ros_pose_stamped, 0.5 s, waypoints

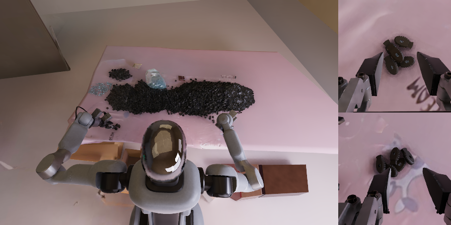R 515 -432 61, 36 -34 -87, -70 -71 -1, 41. L 495 434 51, 38 -35 -86, -68 -73 0, 44. Camera -196 -27 1273, 56 3 -83, 5 -100 0
right_pose: {position: {x: 0.5149, y: -0.4316, z: 0.0612}, orientation: {x: 0.894, y: -0.367, z: 0.240, w: 0.093}}
right_gripper: {position: 0.0406}
left_pose: {position: {x: 0.4953, y: 0.4335, z: 0.0513}, orientation: {x: 0.896, y: -0.355, z: 0.249, w: 0.096}}
left_gripper: {position: 0.0436}

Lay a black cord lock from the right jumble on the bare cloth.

right_pose: {position: {x: 0.5261, y: -0.4380, z: 0.0571}, orientation: {x: 0.775, y: -0.609, z: 0.132, w: 0.101}}
right_gripper: {position: 0.0400}
left_pose: {position: {x: 0.5020, y: 0.4304, z: 0.0409}, orientation: {x: 0.827, y: -0.523, z: 0.177, w: 0.111}}
left_gripper: {position: 0.0424}
